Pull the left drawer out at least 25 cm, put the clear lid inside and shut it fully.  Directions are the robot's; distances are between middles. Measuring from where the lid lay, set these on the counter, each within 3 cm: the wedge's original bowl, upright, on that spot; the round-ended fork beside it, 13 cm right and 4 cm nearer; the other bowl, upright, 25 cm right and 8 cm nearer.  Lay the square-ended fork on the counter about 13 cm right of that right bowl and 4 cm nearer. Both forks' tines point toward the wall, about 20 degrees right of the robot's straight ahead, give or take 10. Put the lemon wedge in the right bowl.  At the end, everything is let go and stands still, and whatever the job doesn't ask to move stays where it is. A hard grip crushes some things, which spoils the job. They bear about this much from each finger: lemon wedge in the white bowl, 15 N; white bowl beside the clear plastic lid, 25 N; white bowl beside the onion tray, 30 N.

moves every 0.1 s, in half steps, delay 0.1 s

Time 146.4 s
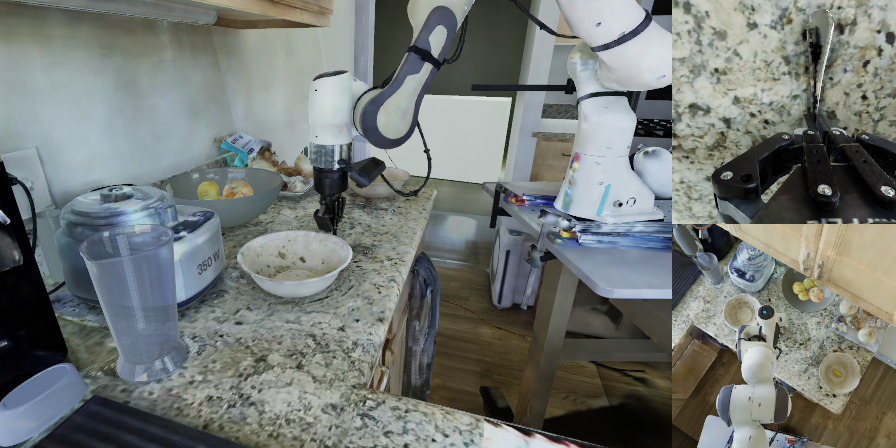C522 R498597460500600500464500407007e585455476

hold
hold
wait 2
R502500500500498500514
R502500500500498500514
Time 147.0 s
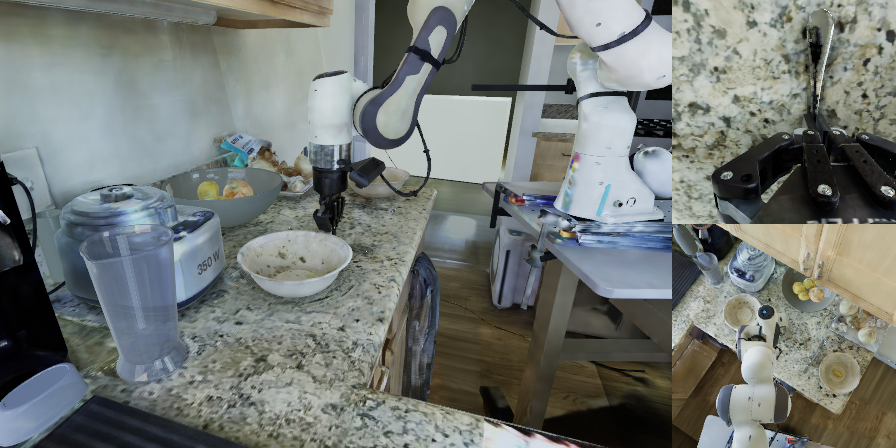C522 R498597460500600500464500407007e585455476

R502500500500498500514
R502500500500498500505
hold
hold
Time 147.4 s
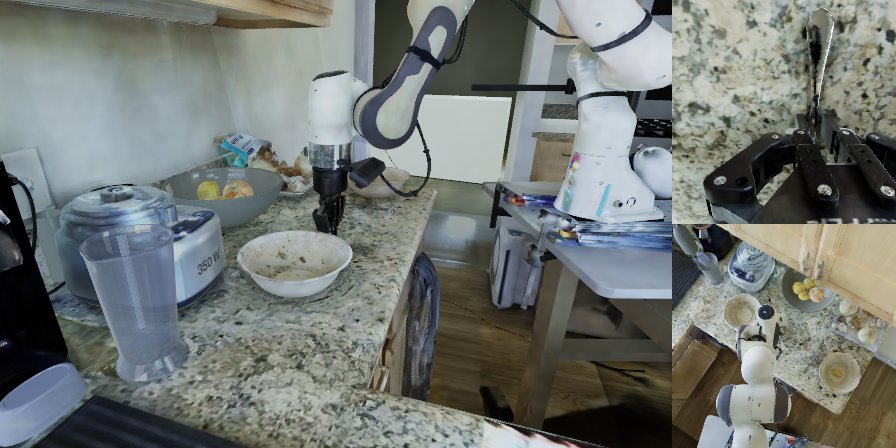C522 R498597460500600500464500407021e585455476

hold
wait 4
R502480500
R502460500
R502414500
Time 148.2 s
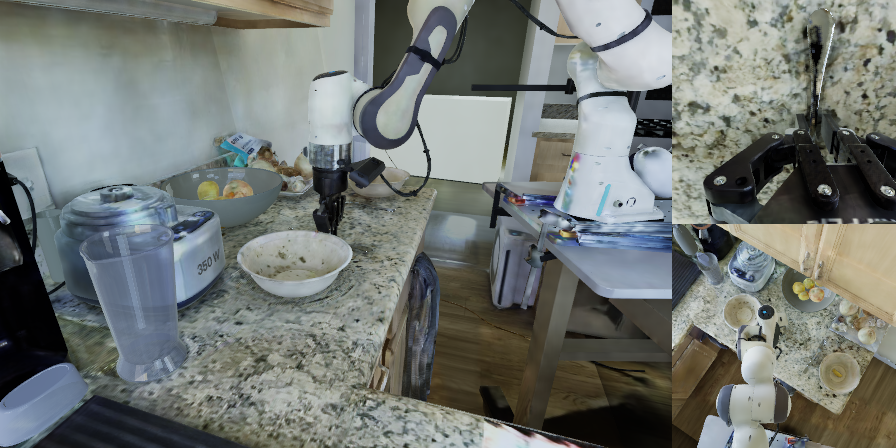C522 R497596460500600500465500406021e586454476

R504372501
R498362463502500500500
R493370424503500503500
R481412379506498510500
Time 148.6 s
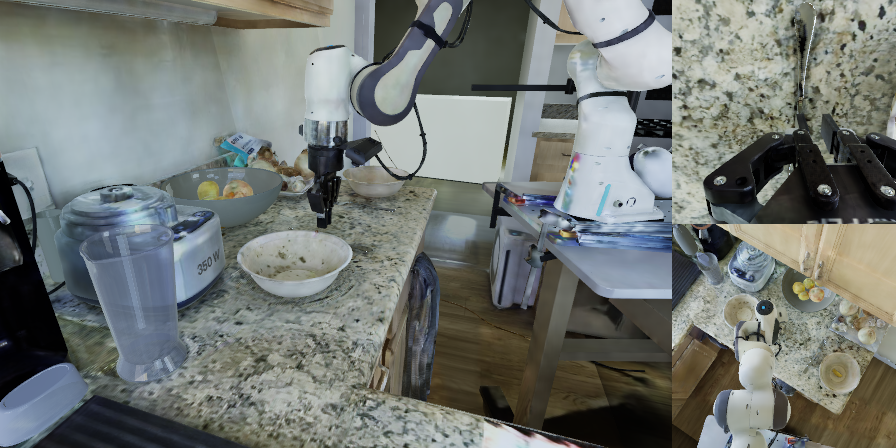C522 R493578454495600500467498406021e591449474

R469454349509498512500
R458484336511500515500
R446500336512500517500
R432508341512502519500
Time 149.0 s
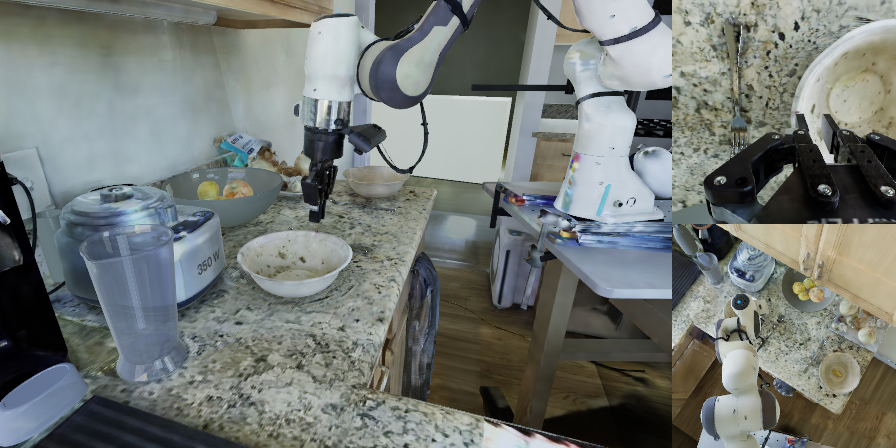C522 R489573428487599502470498405021e593450465

R421510344513502522500
R417510343513502524500
R413508342513502524500
R416508341513502524500
